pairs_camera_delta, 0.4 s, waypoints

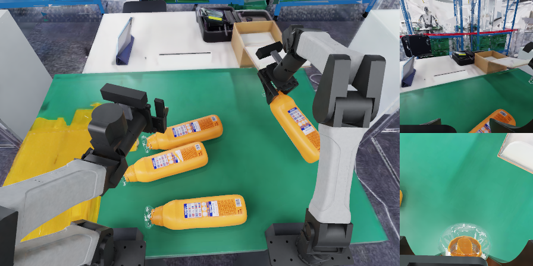R 266 -119 827, -19 35 92, 86 -39 33, 53. L -128 -69 648, 29 -71 64, 96 24 -17, 74. Camera 736, 1 -58 -81

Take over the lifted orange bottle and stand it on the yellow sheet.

R: position x=-42 y=-61 z=-41 rotation rx=+11.0 ry=-4.7 rz=+3.3 grip=-40 | L: position x=+1 y=+0 z=+0 rotation rx=-0.1 ry=+0.0 rz=+0.0
